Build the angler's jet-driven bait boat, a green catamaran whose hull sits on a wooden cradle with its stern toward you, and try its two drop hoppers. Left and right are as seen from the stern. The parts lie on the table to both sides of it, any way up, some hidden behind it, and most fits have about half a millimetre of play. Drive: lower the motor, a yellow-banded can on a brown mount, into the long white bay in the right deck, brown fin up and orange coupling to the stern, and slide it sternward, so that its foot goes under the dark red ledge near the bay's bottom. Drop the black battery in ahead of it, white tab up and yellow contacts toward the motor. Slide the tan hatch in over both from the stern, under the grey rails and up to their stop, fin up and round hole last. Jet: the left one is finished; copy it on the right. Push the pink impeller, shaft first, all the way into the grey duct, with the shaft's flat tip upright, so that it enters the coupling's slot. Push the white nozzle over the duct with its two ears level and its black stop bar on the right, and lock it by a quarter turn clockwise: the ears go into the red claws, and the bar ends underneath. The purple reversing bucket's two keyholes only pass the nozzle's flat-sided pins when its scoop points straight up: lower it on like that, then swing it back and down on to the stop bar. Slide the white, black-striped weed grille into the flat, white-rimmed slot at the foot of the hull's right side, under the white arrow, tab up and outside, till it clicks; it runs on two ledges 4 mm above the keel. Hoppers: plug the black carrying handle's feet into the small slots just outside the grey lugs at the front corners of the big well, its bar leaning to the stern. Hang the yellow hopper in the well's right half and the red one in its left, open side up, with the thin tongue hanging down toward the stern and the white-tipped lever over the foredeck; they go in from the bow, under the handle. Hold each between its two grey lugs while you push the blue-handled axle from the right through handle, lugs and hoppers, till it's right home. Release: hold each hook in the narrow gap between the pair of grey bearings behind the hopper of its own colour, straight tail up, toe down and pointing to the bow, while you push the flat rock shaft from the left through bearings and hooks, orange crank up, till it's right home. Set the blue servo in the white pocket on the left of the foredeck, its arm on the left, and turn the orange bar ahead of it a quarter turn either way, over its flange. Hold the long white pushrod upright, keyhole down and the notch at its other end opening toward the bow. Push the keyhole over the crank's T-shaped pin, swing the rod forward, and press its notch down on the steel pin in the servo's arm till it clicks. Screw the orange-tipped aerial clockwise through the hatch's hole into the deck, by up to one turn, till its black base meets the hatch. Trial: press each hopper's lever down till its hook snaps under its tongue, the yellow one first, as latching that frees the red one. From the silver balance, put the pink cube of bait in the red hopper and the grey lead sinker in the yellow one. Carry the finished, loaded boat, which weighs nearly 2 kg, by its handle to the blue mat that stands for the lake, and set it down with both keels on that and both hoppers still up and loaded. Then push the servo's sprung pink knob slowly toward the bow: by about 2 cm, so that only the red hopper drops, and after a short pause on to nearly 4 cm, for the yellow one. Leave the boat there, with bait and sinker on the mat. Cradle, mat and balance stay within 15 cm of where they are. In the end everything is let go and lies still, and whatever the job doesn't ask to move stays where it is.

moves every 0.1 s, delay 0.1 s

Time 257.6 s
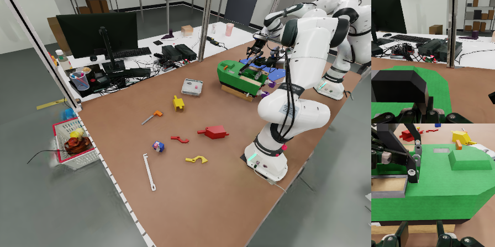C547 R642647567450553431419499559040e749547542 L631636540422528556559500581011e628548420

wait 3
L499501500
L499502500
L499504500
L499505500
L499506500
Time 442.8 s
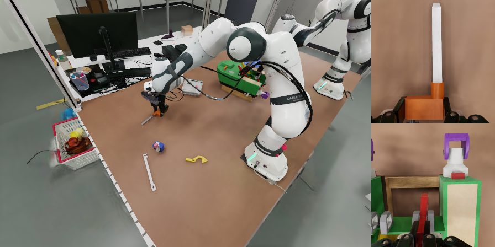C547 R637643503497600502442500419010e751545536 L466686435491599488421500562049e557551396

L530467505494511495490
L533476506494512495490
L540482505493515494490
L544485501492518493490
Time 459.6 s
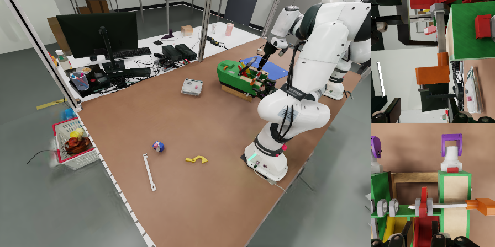C547 R636632503497600504441501419028e752544535 L619640469430497571494600498064e629532400

R506497498 L447492484497486496500
R506497498 L458495489497488497500
R506497499 L458497489496487497460
R505498500 L457499487495486497460
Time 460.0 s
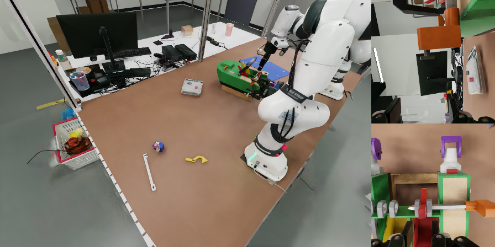C547 R636632502497600503441501419028e752543535 L607637465422499562495600496063e626529393

R504499501 L453500485494484497462
R503500502 L463499487495488497473
R502501502 L462499485495487497482
L460499482495486496493
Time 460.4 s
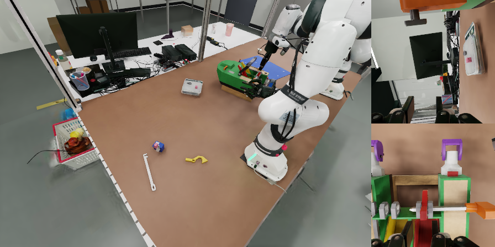C547 R637631502497600503442501419028e753543535 L595638462414502551497600491028e623527392

L456499480494484496500
R498500499 L453499477494482495500
R498500498 L452500475494481495500
R498500499 L456500475495482495500
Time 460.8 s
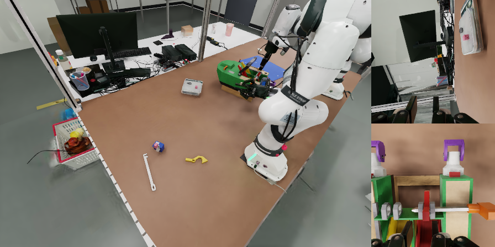C547 R638631503498600503442501419028e753542536 L583638456407507536501599485024e620526390

R498500499 L458501472495482494500
R497500500 L459502470495482493500
R497500500 L463502472495483493500
R498500500 L464501470495482493500
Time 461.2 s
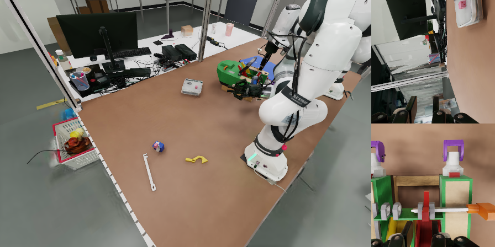C547 R638631503498600503442501419028e753542536 L572639450403511521507598482024e617525388

R498500500 L464502467496481492500
L470502470496483493500
L470503468497482492500
L470503466497480491500
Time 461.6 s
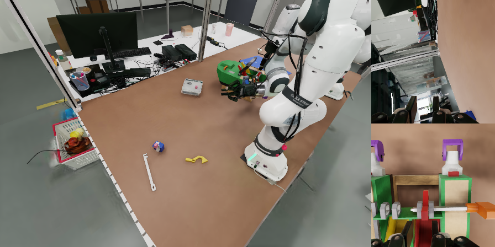C547 R637631502497600503442501419028e753542536 L560640440401516500516596479024e614524386

L476503472498483492500
L476503470498481491500
L477505467498479490500
L483504474499484491500
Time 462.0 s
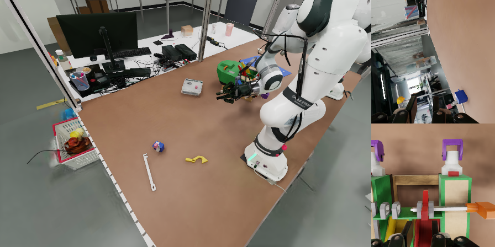C547 R637631502497600503442501419028e753542536 L552641431404522481525595479024e612524384

L483505471499482490500
L483505467499480489500
L484507463500476488500
L484507462501475488500
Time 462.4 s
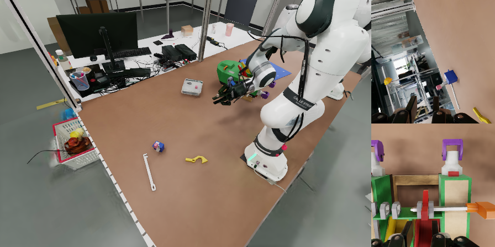C547 R637631502497600503442501419028e753542536 L546643421411528463536592483024e609523383

L489505473502481490500
L493505477502483490500
L496505480503485491500
L498505481503485491500
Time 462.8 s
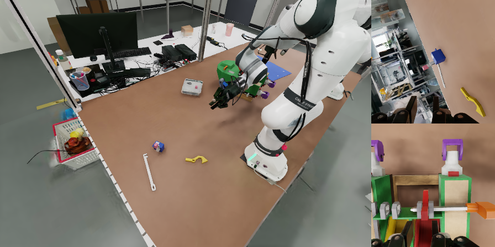C547 R637631502497600503442501419028e753542536 L542645412423535446546588491024e606523382

L498504485503488493500
L499504487503489493500
L500504489503491494500
L500503490503491494500
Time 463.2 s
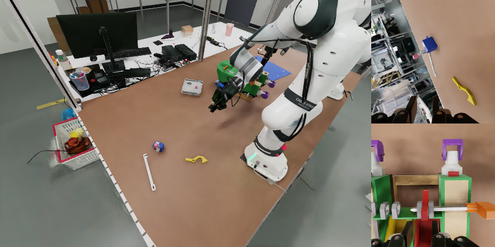C547 R637631502497600503442501419028e753542536 L541646407432539438551586498024e605523381

L500503491503491494500
L500503491504491494500
L500503491504491495500
L500502492503493495500
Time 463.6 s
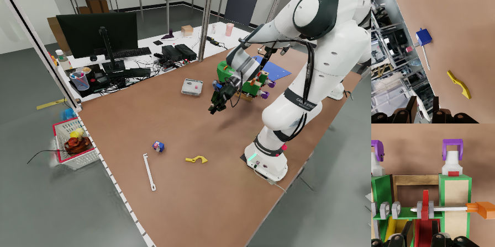C547 R637631503497600503442501419028e753542536 L541647404439542433554584503024e604523381

L500501495503495496500
L501501498503497497500
L502500500503498498500
L502500501503498498500
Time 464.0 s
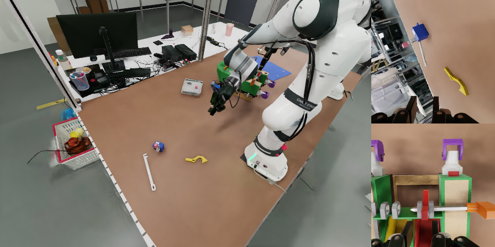C547 R637631503497600503442501419028e753542536 L541647402442543431555583505024e603523381

L502500501503498498500
L502500501503498498500
L501499500502499498500
hold
L500502491502492496500
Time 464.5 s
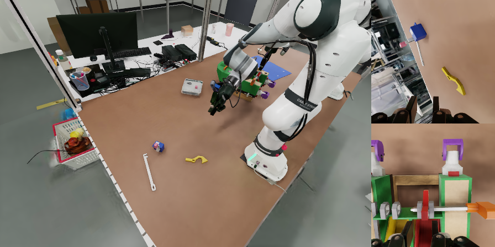C547 R637631503497600503442501419028e753542536 L541647402444545431557582508024e604523380

L501506482503485493500
L501509476504480491500
L499511475505477491500
L500511477507476491500
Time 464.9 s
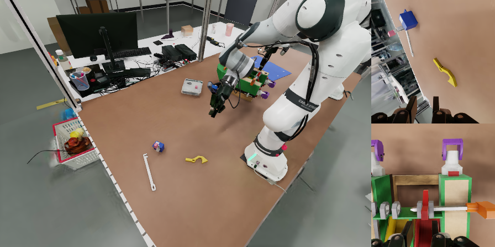C547 R637631503497600503442501419028e753542536 L542649397457551426560578519024e603522378

L502511479507476491500
L503511482508476492500
L503511483508476492500
L503511485509476493500
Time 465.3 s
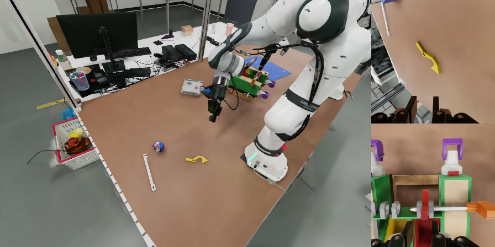C547 R637631503497600503442500419028e753542536 L543652391482561423559569541024e600522376

L502511486509476494500
L501511488510476495500
L500511489510477495500
L499511489511477496500
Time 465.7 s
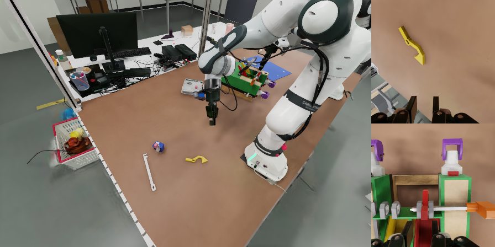C547 R637631503497600503442500419028e753542536 L544655387506570429551559563024e597522374

L498511490511477497500
L497511489511476498500
L496510489511476498500
L494510489511476499500
